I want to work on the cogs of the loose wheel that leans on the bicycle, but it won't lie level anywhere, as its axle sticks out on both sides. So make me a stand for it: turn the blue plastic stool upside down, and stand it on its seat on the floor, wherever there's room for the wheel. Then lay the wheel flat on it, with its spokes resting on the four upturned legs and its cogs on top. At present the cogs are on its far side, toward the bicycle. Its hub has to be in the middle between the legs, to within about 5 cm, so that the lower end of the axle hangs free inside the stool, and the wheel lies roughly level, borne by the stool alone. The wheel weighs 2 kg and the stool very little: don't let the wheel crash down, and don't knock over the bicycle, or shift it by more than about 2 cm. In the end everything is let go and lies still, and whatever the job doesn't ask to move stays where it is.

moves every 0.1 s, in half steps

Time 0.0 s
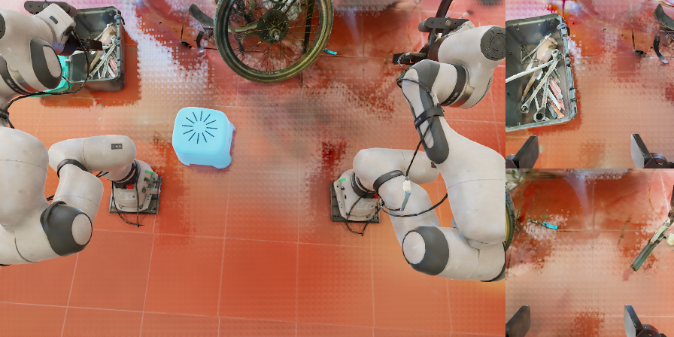C577 R630704390503587548600500494089e611657240 L364702400502586551600500496089e380658248

R471504509497492504460 L514510496495508498460
R442508518492482506460 L527520492489516494460
R422508526489478510460 L536526492485520492460
R456502519494488505464 L519514498491512495460
R459504512494488507474 L518514496491510495460
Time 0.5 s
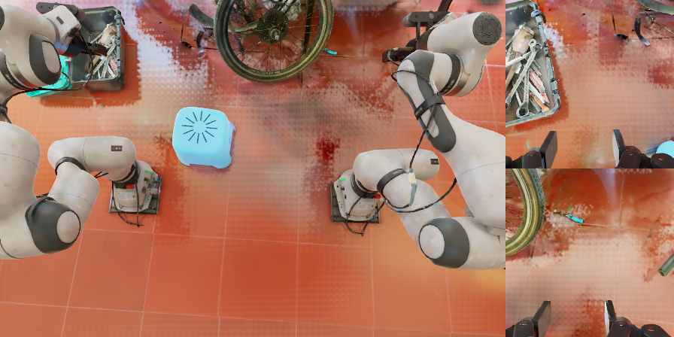C577 R617706394493590543600504506051e618652246 L370707398510590543599496485053e375655251

R447510509493482508484 L523518492489514494460
R424512516490478511495 L531524490485520492469
R454504515494488505500 L519512498491512495479
R458506509496488506500 L517512494493512494488
R444510504494482507500 L522518490490514493500
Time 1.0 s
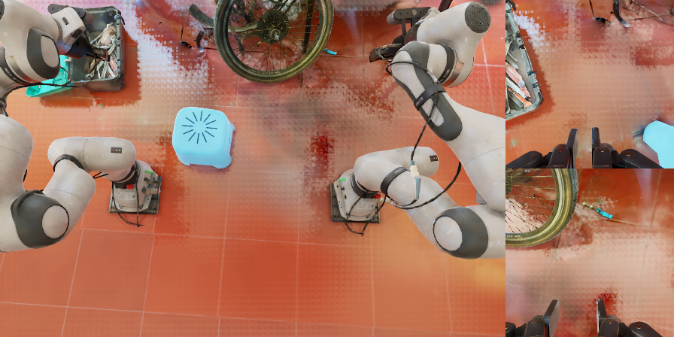C577 R604709396482592536597511521040e623647252 L375712396519593532596489473018e371652254

R422518508490478511500 L531526490485518492500
R452510511493488508500 L519514498491512495500
R457508507494488507500 L516512497491512495500
R445512499495484509500 L519516489489516494500
R422520499490480511500 L526526490485518492500
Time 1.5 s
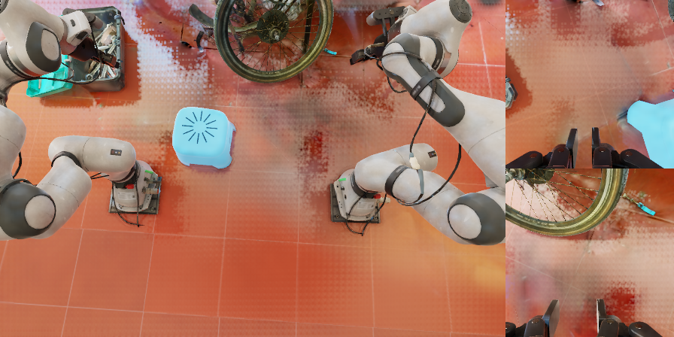C577 R588713396470592526592520534040e628642261 L381717393528594519591481462018e366647260

R454512506494488507500 L518514500490510493500
R459510502495488509500 L515512495490510493500
R446514492494484511500 L517516490489516494500
R425524491491480513500 L524524489485518492500
R454516502494488507500 L515514499490512493500
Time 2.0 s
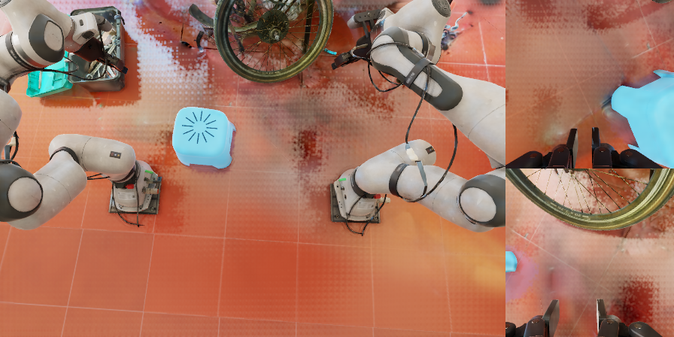C577 R574718395460590515585530544040e632638271 L386722391535594505584472454018e362642268

R460512499497488508500 L513512494492512493500
R448516487496486511500 L516514488489514492500
R427528481491482513500 L523524487485516492500
R454520497494490507500 L513514500491510495500
R461516496495490509500 L512512497490512493500
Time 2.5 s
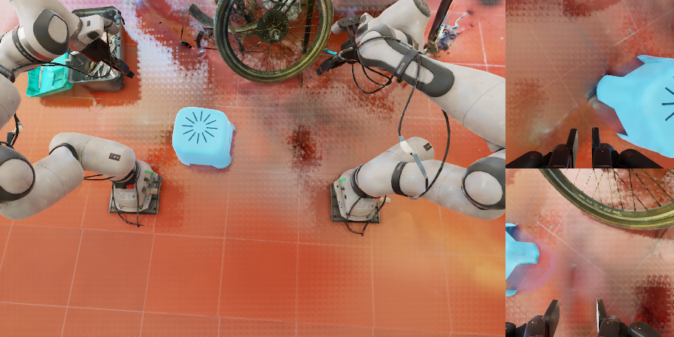C577 R562723393452588506577538551040e632635280 L390726389540592493577463448018e360638277

R450516484496486511500 L513516490489514492500
R431530475493482514500 L518526487484518490500
R456522492497490508500 L513514499491510495500
R460518490498492510500 L511512495490510493500
R453518480496488511500 L512514488489514492500
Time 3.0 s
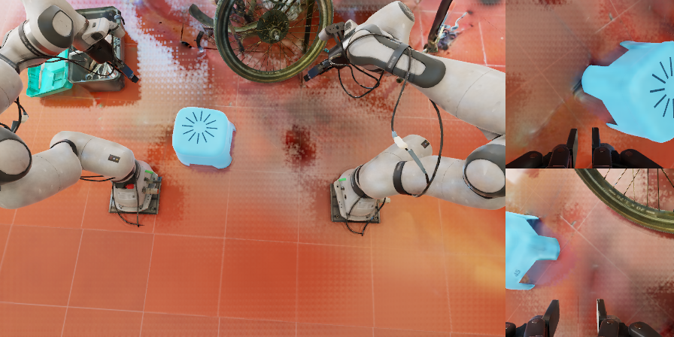C577 R549728388445583496567547558040e632633287 L393731386544587479567453443018e359635286

R435532471493484514500 L516526486484518490500
R459524488497492508500 L508516498490510493500
R463518487498492510500 L509512496490510493500
R455518475499490512500 L509514487489512490500
R437534465495486513500 L513524485483516488500
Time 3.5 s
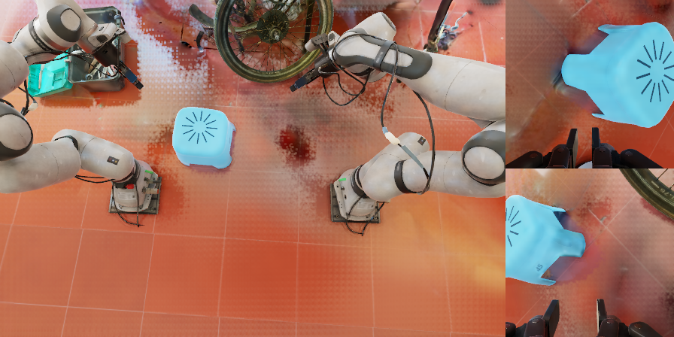C577 R537734381438577487555555563040e630632295 L396736383547581464556442441018e360632297

R462528485499492507500 L508516498490510493500
R465520486498492510500 L506512495492510493500
R458518476500490513500 L507516486490512489500
R442534461498488514500 L508528483485516487500
R462528480499494507500 L505520497490510493500
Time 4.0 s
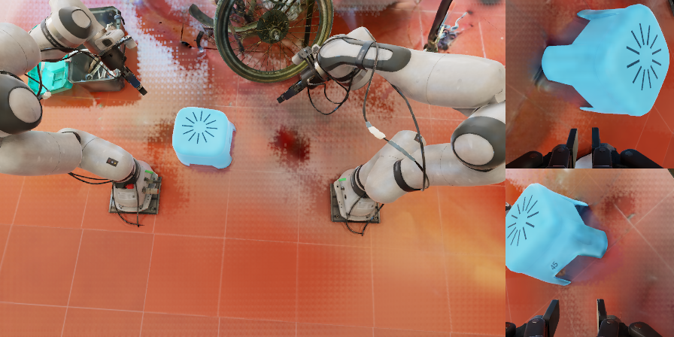C577 R525742374433571480545560566040e624630303 L398741380548573451545432442018e364630310

R465522481500494509500 L506512495491510491500
R459520475501492515500 L503514483490510487500
R444536460501490515500 L503528479484514485500
R466530479502494508500 L506522493492510493500
R466520480502494510500 L505516491493508490500
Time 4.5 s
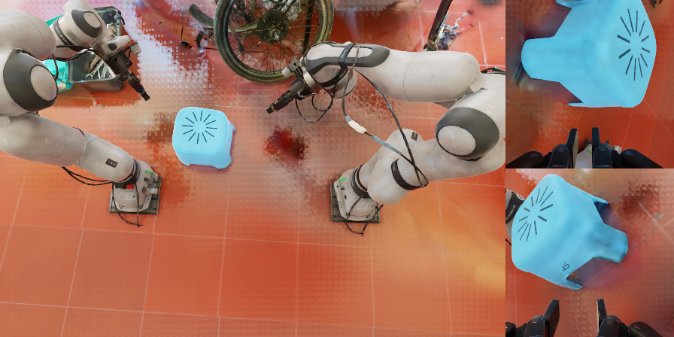C577 R516748367428565475534564569040e616630309 L399746376549564441533423445018e369630322

R460520472502492514500 L500518482492508484500
R447538458503490516500 L499532474489512481500
R465532477503494507500 L501526488493508490500
R465520481505496511500 L507520486499504487500
R461518474507494514500 L507520477502504481500
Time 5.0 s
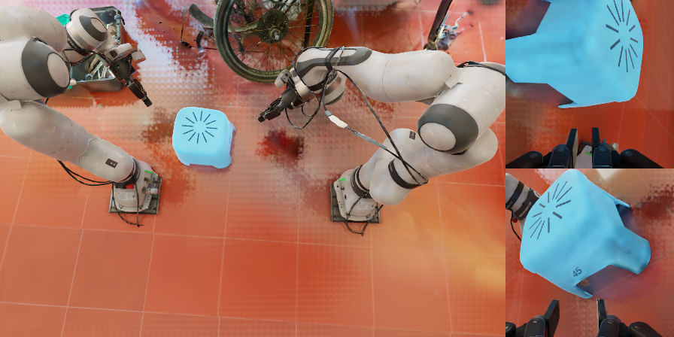C577 R506754359423557472522565573040e607630313 L400752371552554434518417447018e372632331

R454534464507494514500 L504534467500504480500
R463534473505494511500 L503530479500502487500
R470514488508496512500 L507520488504500489500
R476510491510498511500 L509514487508496489500
R479514488508498507500 L509514487507496492500
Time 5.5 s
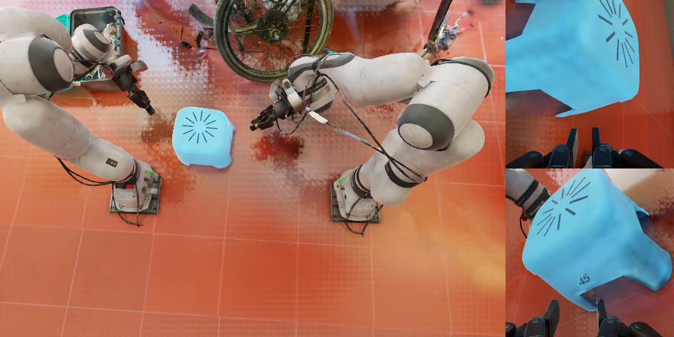C577 R498760354419551472513561578040e598632315 L401758366558549435508417444018e373633333

R481514487505498506500 L507512488506496495500
R484510494505498506500 L506508493506498495500
R486506498505498506500 L507508492506498495500
R488508493504498505500 L505508491505498496500
R486508493504498505500 L506508493505498496500
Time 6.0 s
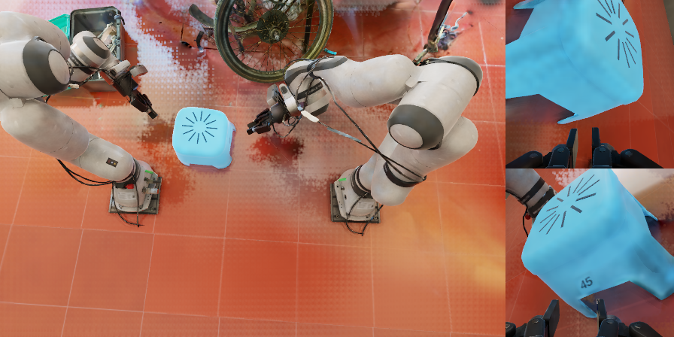C577 R495762351417549473508559581040e593633316 L403760363561550438505420440018e372632331

R487508495504500505500 L506508493505498496500
R490504498 L503504496
R496502500
hold
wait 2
R480510494 L521512484
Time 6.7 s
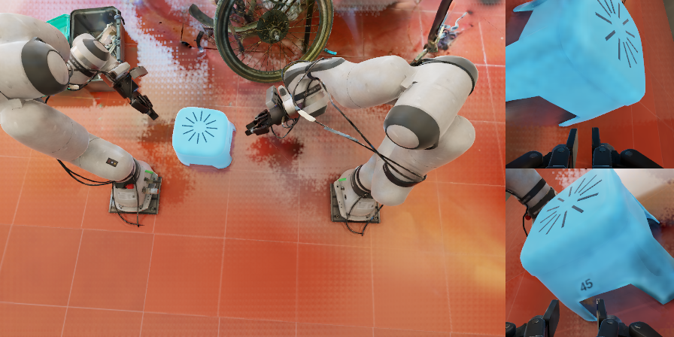C577 R494763351416548474507558581040e591634317 L404761362562550440504421439018e372632331

R459520488500498500500 L541526465500498500500
R451528485 L551536458
R451526490 L550532465
R456518496500498500500 L544522475500498500500
R458516495 L542520476
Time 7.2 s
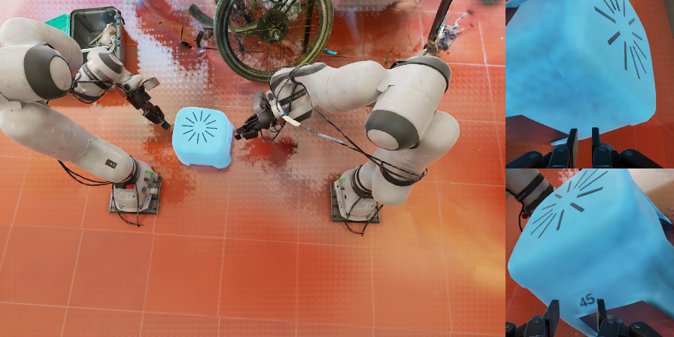C577 R482768348417548472506558581040e582637318 L415767354563549440505420440018e374632330

R463516497 L533518480
R481508498 L518510492
R484502499 L518506496
R483502501 L518506496
R478504499 L522506494
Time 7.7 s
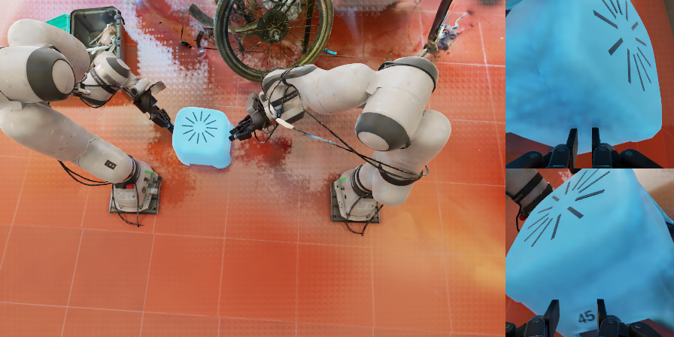C577 R477770347417548471505558581040e577639319 L421769352563549441505421439018e375632330

R487506500 L514506496
R487502500 L514504498
R480500500 L518504496
R476500500 L522504496
R471500500 L529504495
R467500500 L533504495
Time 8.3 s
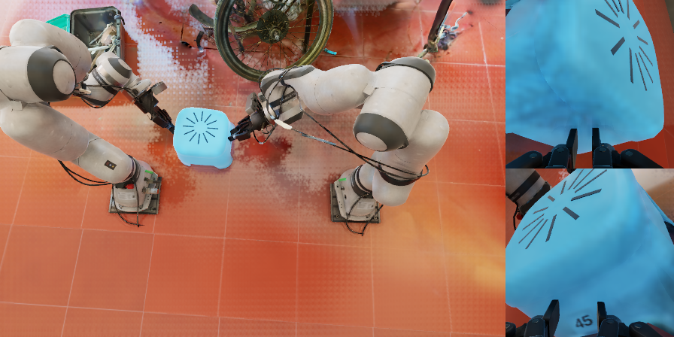C577 R476770347417549472506558581040e576640319 L421769352563550440505421439018e376632330

R467500500 L533504495
R467500500 L533504495
R500500500 L500500500500500500500
hold
R502500499 L498500501
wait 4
R494500501 L505500497
R487500500 L512500497
